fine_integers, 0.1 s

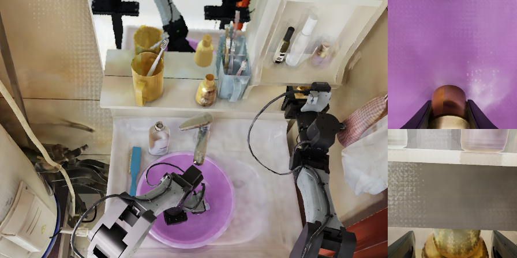R 557 -348 335, 100 0 8, -1 -100 5, 66. L 311 -6 -60, -2 2 -100, -98 -22 2, 29. Camera -8 28 1058, 50 -9 -86, -3 -100 9
55728,-34823,33474,21096,450,22775,6596,31135,-567,-5952,-24466,19631,502,2899

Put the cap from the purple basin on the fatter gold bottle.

51554,-34956,34051,20907,446,22891,6572,31084,-523,-2098,-24452,19614,173,1746
